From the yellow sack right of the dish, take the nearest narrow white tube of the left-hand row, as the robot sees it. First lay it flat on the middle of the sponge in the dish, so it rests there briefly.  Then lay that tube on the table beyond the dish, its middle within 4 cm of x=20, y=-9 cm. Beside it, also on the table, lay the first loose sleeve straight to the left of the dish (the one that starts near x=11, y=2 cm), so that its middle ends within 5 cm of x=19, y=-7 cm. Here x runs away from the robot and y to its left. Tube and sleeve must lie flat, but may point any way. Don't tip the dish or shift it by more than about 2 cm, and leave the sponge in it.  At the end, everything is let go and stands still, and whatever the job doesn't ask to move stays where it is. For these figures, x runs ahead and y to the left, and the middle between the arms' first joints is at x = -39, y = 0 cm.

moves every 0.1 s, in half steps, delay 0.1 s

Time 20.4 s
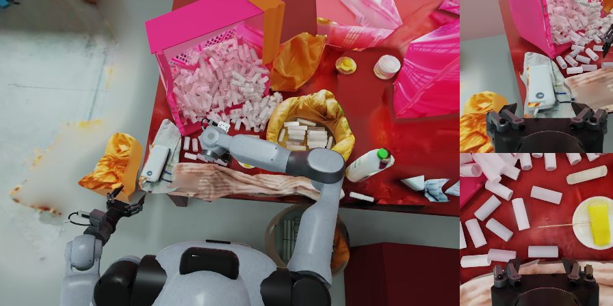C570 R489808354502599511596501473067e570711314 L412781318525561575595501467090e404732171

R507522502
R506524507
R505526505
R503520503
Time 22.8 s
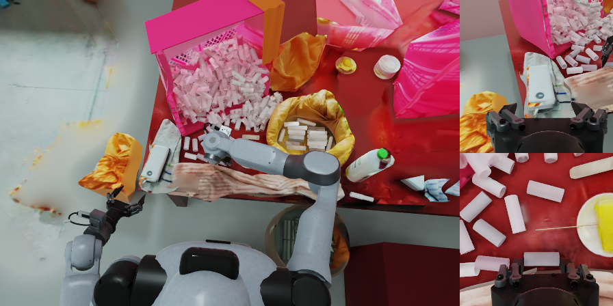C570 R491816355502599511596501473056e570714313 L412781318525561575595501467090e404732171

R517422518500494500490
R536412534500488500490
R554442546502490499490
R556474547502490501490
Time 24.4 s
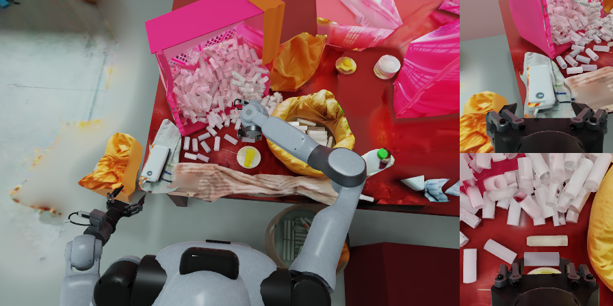C570 R521811378499599511600501496056e582705310 L412781318525561575595501467090e404732171

R503522503
R502514501e491486506
R502512501e491482506
R503508505500498500490
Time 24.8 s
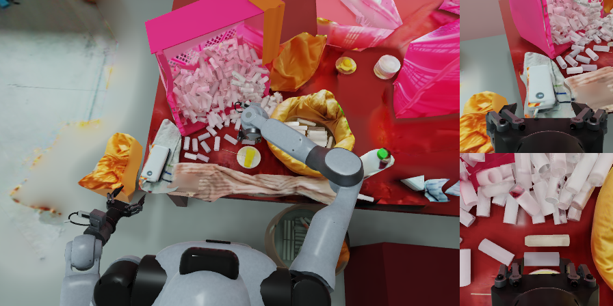C570 R521814377499599511600501496056e581705311 L412781318525561575595501467090e404732171

R501508504
R503508503
R500512500
R500512500
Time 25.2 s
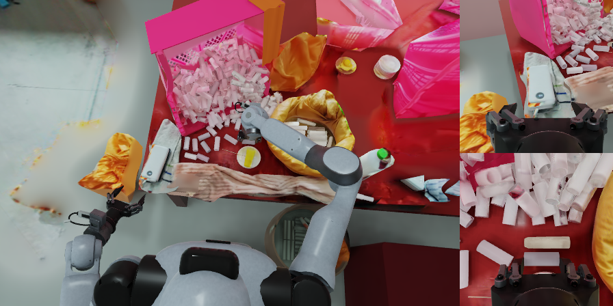C570 R521816378499599511600502497056e580704311 L412781318525561575595501467090e404732171

R500506500e493490504
Re495488503
hold
hold
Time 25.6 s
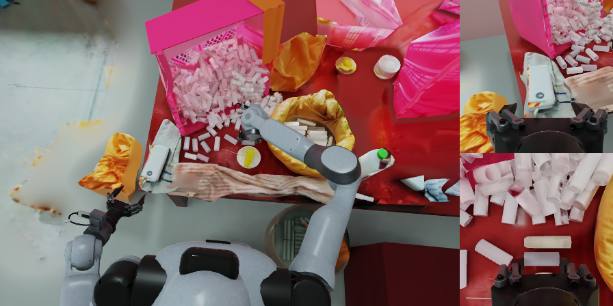C570 R521817378499599510600502497056e579704312 L412781318525561575595501467090e404732171

R501498502502502499514
R501498502502502499511
R500500500500500500508
hold
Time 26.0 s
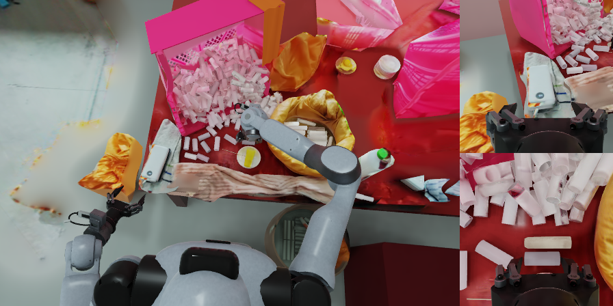C570 R521817378499599511600501496066e579703312 L412781318525561575595501467090e404732171

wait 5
R499476496
R500452494
R498420494
R495404491
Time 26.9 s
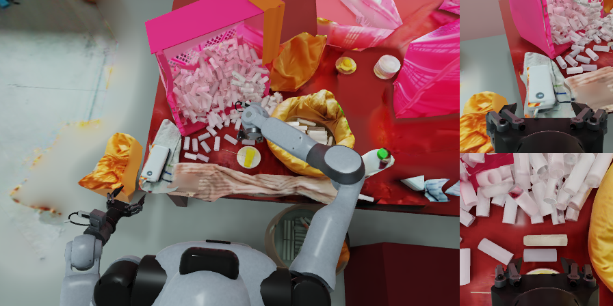C570 R522809377499599510600501496066e582699311 L412781318525561575595501467090e404732171

R494408491
R495422491
R498446492e518496491
R497462497e514510492
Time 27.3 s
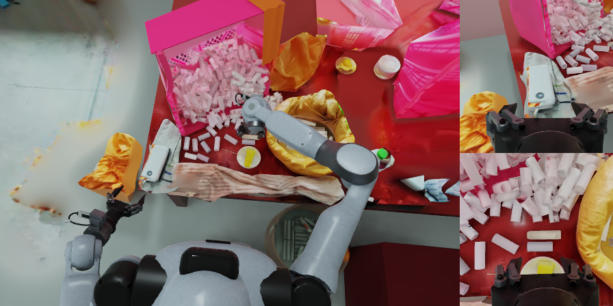C570 R521792376500599511600501496066e585692309 L412781318525561575595501467090e404732171

R495486495
R497498495
R501502496
R501504496
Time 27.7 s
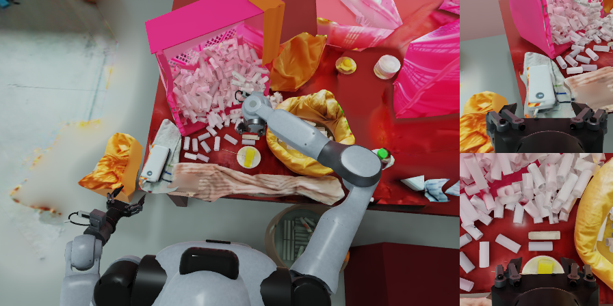C570 R521790375499599511600501496066e587693309 L412781318525561575595501467090e404732171

hold
hold
hold
hold
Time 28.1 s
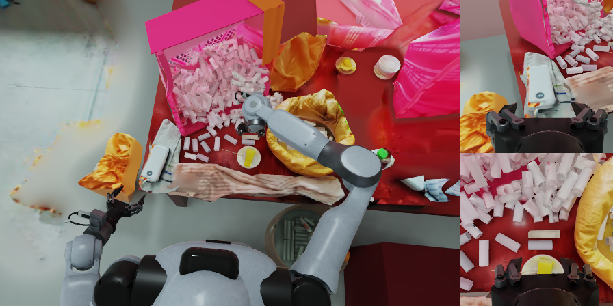C570 R521791375499599511600501496066e587693308 L412781318525561575595501467090e404732171

hold
hold
hold
hold
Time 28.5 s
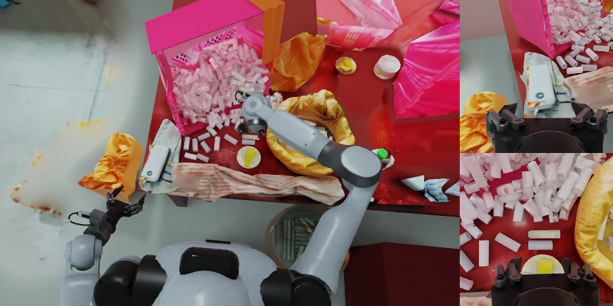C570 R521791375499599511600501496066e587693308 L412781318525561575595501467090e404732171

hold
hold
hold
hold
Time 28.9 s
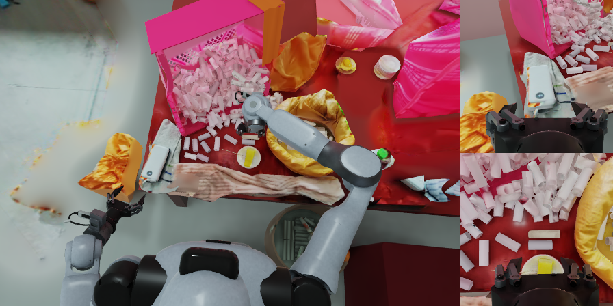C570 R521791375499599511600501496066e587693308 L412781318525561575595501467090e404732171

hold
hold
hold
hold
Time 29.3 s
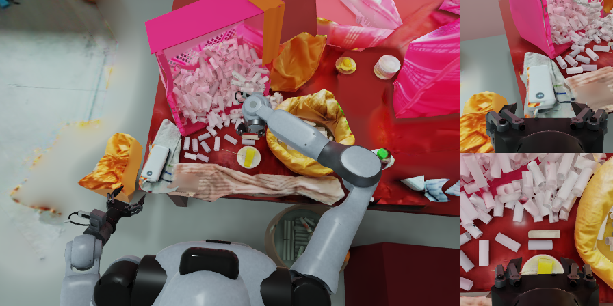C570 R521791375499599511600501496066e587693308 L412781318525561575595501467090e404732171

done
